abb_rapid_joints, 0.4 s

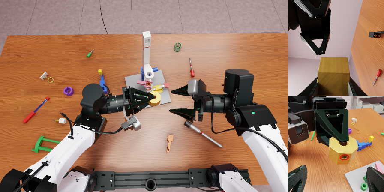R joints 7 66 53 -33 -67 -42, 242 -70 289, 18 94 -28, 98 -19 -3, 64. L joints -18 77 33 39 63 89, 263 6 264, 15 -99 -4, -10 3 -99, 27. Camera 58 35 795, 37 -1 -93, -2 -100 1
T_ROB_R: MoveAbsJ [6.6,65.8,52.6,-32.9,-66.9,-41.5], vmax, fine, tool0;
T_ROB_R: g_MoveTo 64.2;
T_ROB_L: MoveAbsJ [-18.1,77.3,32.5,39.1,62.9,89.0], vmax, fine, tool0;
T_ROB_L: g_MoveTo 26.9;

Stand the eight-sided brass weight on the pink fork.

T_ROB_R: MoveAbsJ [7.2,65.6,53.4,-32.9,-68.1,-41.5], vmax, fine, tool0;
T_ROB_R: g_MoveTo 64.3;
T_ROB_L: MoveAbsJ [-18.5,75.2,32.6,42.6,65.2,89.3], vmax, fine, tool0;
T_ROB_L: g_MoveTo 0.0;
